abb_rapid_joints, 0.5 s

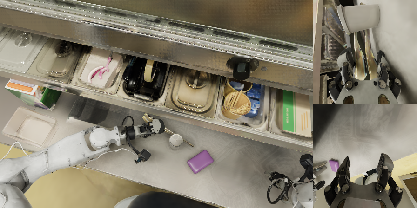R joints -86 48 74 -130 85 31 11, 338 -368 97, 32 -2 -95, -57 -80 -17, 83. L joints 47 -34 -23 -100 132 12 14, 442 82 47, 48 -85 -20, -2 22 -98, 67. Camera 182 27 864, 41 11 -91, 26 -97 0
T_ROB_R: MoveAbsJ [-86.0,48.1,74.5,-129.5,85.4,30.9,11.3], vmax, fine, tool0;
T_ROB_R: g_MoveTo 83.5;
T_ROB_L: MoveAbsJ [47.1,-34.0,-22.6,-100.3,132.3,11.6,14.4], vmax, fine, tool0;
T_ROB_L: g_MoveTo 67.1;

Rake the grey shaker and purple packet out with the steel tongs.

T_ROB_R: g_MoveTo 84.3;
T_ROB_L: MoveAbsJ [48.7,-31.9,-22.2,-103.7,133.0,12.1,12.6], vmax, fine, tool0;
T_ROB_L: g_MoveTo 28.4;
